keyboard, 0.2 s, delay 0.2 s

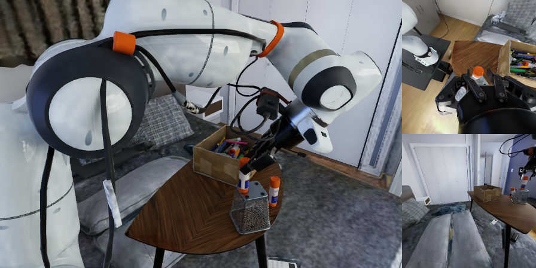R 106 374 560, -63 75 18, 29 2 96, 53. Camera 570, -1 45 89, 100 2 0

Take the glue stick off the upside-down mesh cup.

> a1 r2 x53
